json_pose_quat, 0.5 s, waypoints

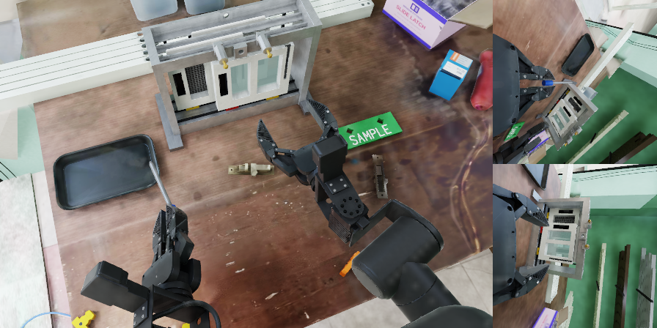R 539 -168 157, 99 6 -10, 7 -99 10, 95. L 414 98 136, 90 -15 -40, 15 -77 62, 16. Camera 155 50 783, 42 -15 -89, -34 -94 0
{"right": {"position": [0.539, -0.168, 0.157], "rotation": [0.016, 0.740, 0.059, 0.669], "gripper": 0.095}, "left": {"position": [0.414, 0.098, 0.136], "rotation": [0.238, 0.802, 0.240, 0.492], "gripper": 0.016}}

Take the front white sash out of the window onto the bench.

{"right": {"position": [0.542, -0.138, 0.162], "rotation": [0.010, 0.705, -0.017, 0.709]}, "left": {"position": [0.400, 0.154, 0.107], "rotation": [0.129, 0.830, 0.199, 0.504], "gripper": 0.000}}
